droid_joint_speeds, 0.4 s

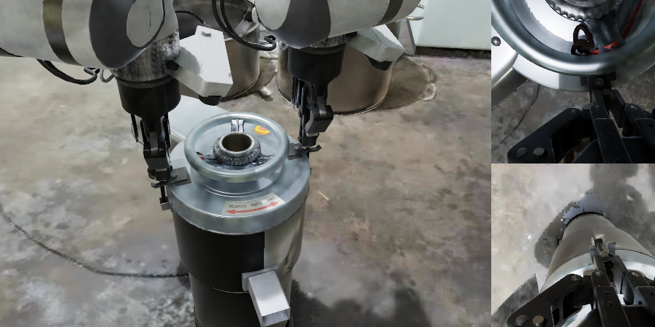R joints 17 27 2 -139 -3 167 -73, 449 -141 -26, 0 1 -100, -100 -5 0, 14. L joints -40 26 8 -143 -12 169 -115, 393 80 -27, 0 0 -100, -100 -4 0, 14. Camera -130 -3 428, 75 -5 -66, -8 -100 -1

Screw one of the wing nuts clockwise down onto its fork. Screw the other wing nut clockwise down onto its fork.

[0.50, 0.02, -0.39, 0.01, 0.59, -0.05, 1.58, 0.86, 0.47, 0.00, -0.35, -0.01, 0.64, 0.03, 1.52, 0.86]
